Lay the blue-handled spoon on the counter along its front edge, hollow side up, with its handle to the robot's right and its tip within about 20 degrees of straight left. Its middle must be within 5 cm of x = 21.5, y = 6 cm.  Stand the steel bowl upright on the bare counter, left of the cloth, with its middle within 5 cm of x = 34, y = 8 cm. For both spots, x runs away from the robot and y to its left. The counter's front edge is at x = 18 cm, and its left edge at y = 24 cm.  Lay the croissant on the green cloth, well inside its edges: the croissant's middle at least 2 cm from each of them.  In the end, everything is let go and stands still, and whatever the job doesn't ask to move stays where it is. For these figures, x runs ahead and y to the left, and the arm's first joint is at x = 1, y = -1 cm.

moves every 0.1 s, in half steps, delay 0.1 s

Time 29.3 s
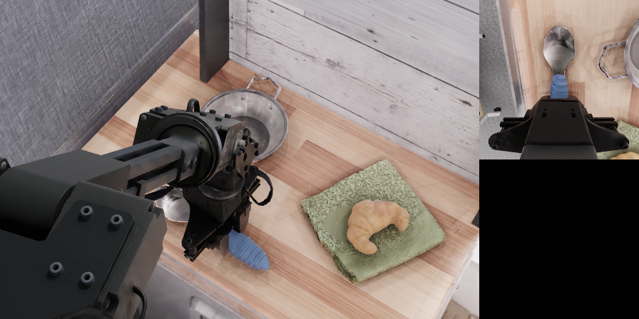C556 R498646323501600500440501420021

R494518499
R494512497
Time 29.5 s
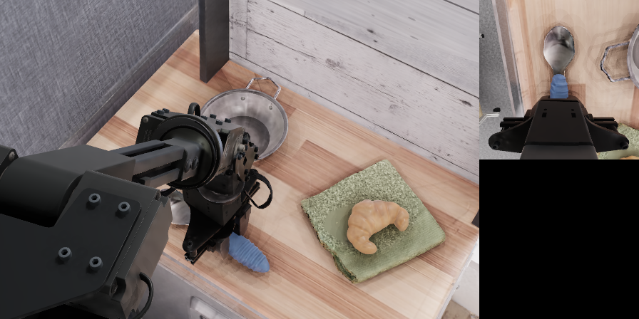C556 R498648323501600500440501420021

R496508498
R496506498
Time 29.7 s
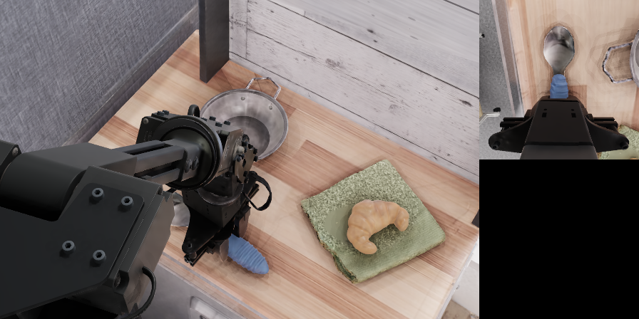C556 R498648323501600500440501420021

R496506498
R496506498
R496506498
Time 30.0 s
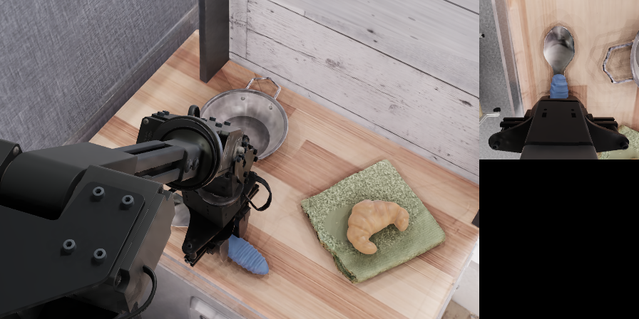C556 R498648323501600500440501420021

R496504498
R498504498
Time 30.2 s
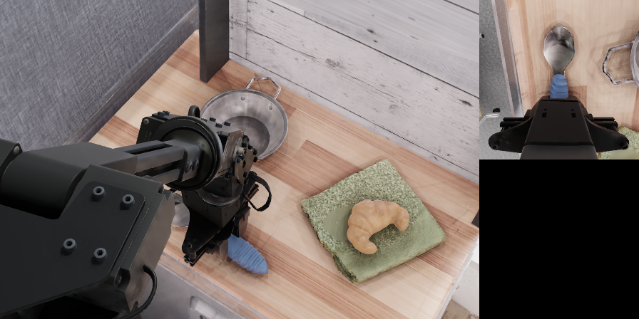C556 R498648323501600500440501420021

R498504498
hold
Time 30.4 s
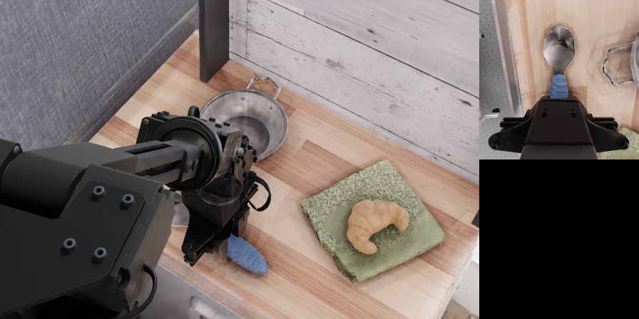C556 R498649323501600501440501420021

R498502498500500500517
R500500498500500500517
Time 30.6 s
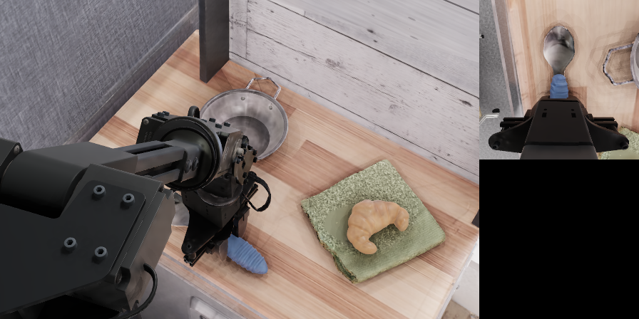C556 R497649323501600500441501420024

R500498500500500500512
R502498502
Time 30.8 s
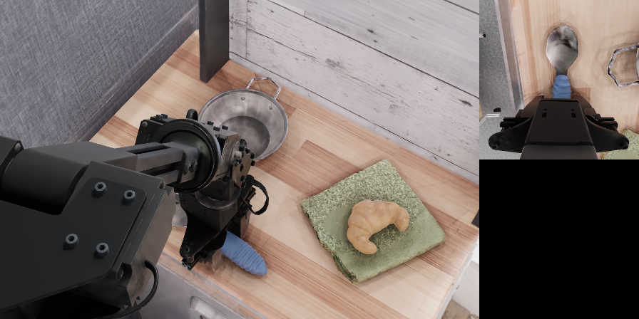C556 R497649323501600500441500419036

R502498502
hold
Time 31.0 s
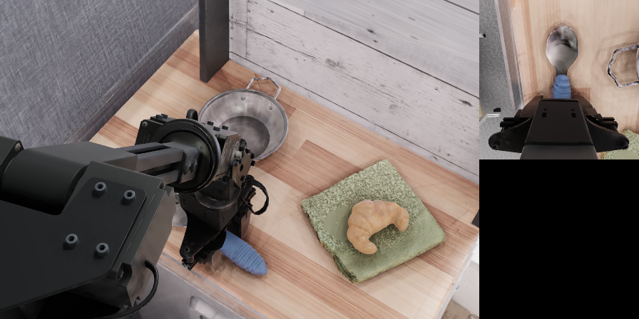C556 R497649323501600500441500419037

hold
R502472502
R502448504
R505424506
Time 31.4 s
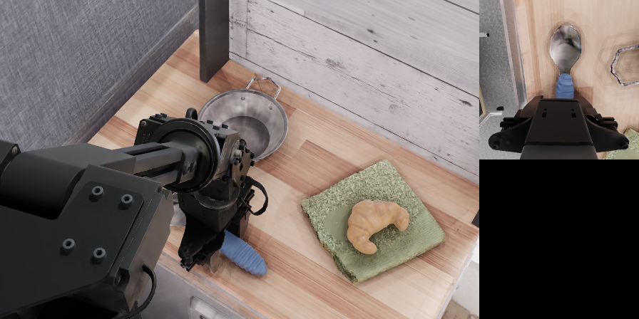C556 R497647322500600498441498419037

R505410506
R505408506
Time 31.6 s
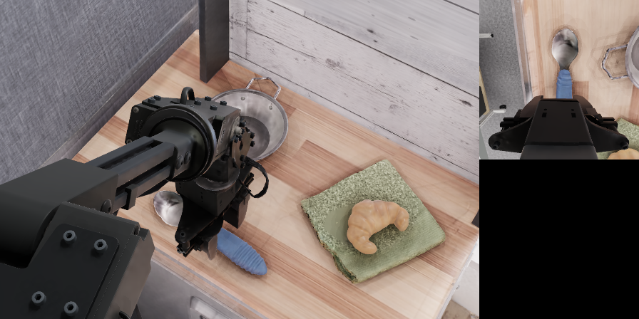C556 R496640322499600497441497419037

R505410506
R504444504
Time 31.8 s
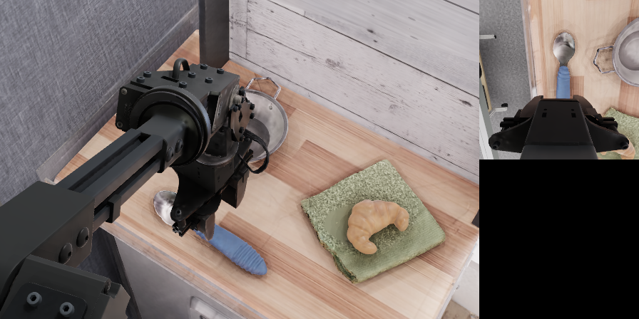C556 R496631323498600498442497419037

R504480502
R504498498
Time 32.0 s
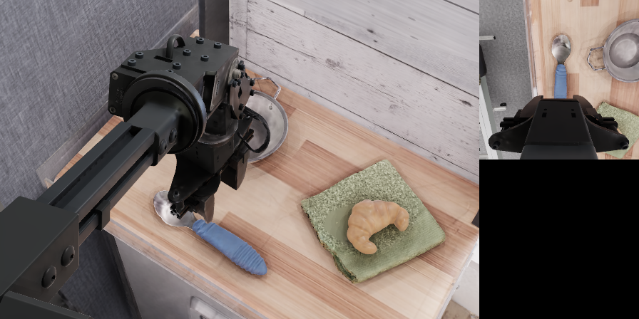C556 R496627324499600500442499419037

R504498500
R506496497
R504496498
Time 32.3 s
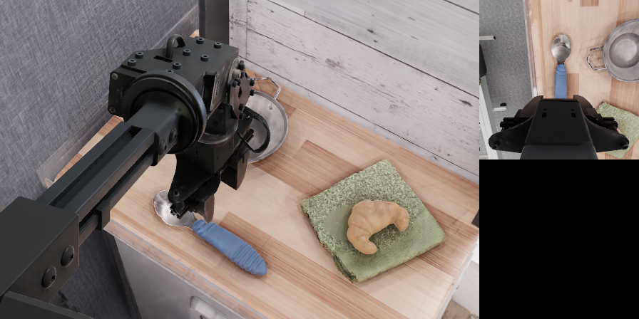C556 R496627324499600500442499419037

hold
hold
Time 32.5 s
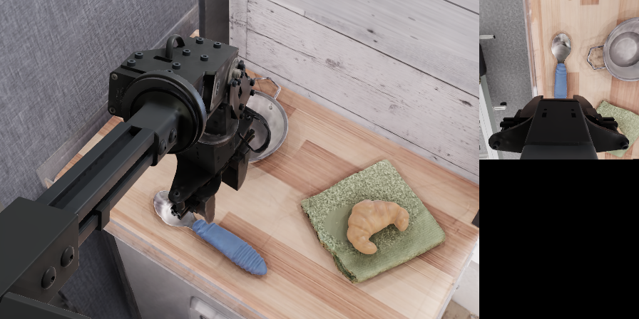C556 R496627323500600500442499419037

hold
hold
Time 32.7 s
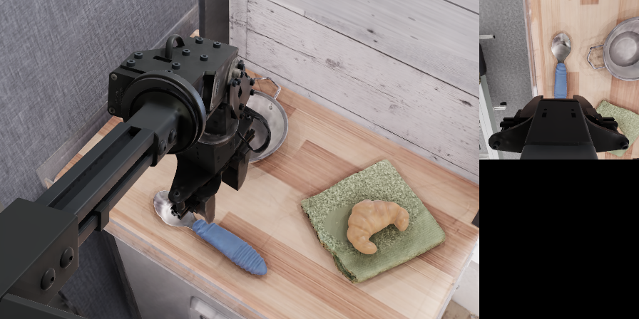C556 R496626323500600500442499419037

hold
hold
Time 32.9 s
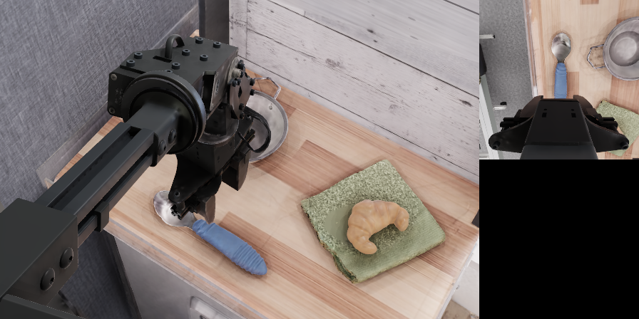C556 R497626323500600499442499419037

hold
hold
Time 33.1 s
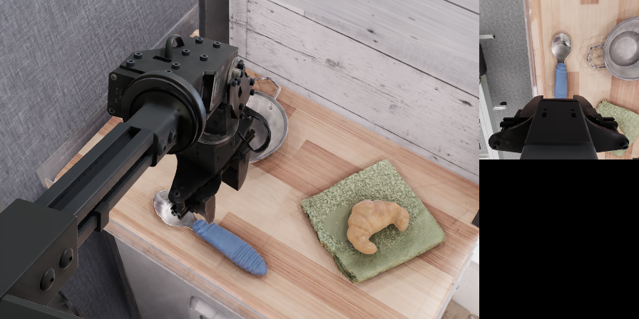C556 R497626323500600499441499419037

hold
hold
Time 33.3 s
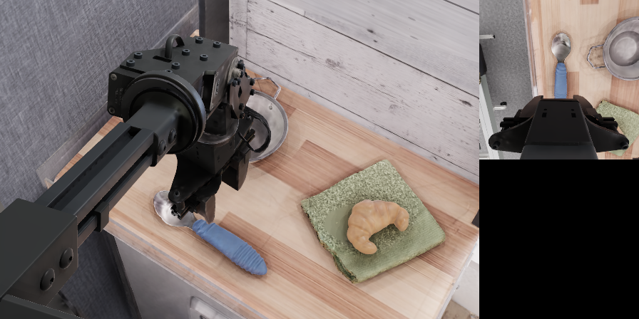C556 R497626323500600499441499419037

hold
hold
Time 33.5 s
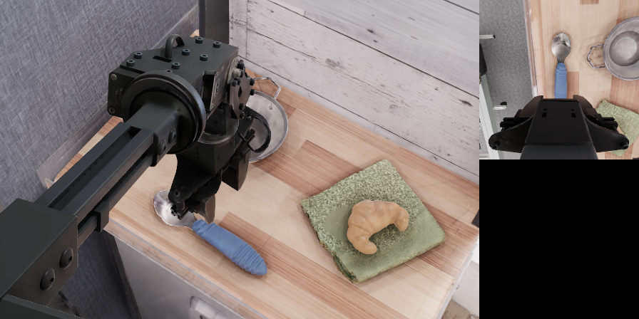C556 R497626323500600499441499419037

hold
hold
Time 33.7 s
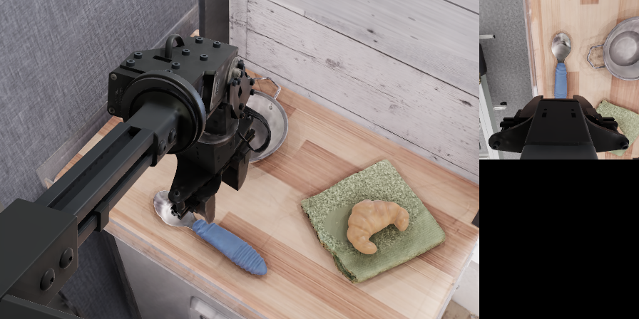C556 R497626323500600499441499419037

done
